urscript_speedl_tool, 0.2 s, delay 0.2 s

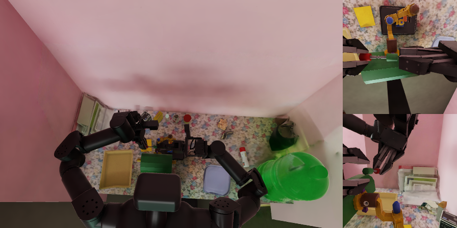R -53 1084 275, -97 23 6, 23 97 2, 31. L -146 1097 285, 25 85 -46, -14 -44 -89, 16. Camera 1399, 0 92 40, 100 -1 0

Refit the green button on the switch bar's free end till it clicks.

speedl(in_tool([0.000, 0.001, 0.028, 0.00, 0.00, 0.00]), a=5) # right
rq_move(179) # right
speedl(in_tool([0.000, 0.000, 0.000, 0.00, 0.00, 0.00]), a=5) # left
rq_move(255) # left
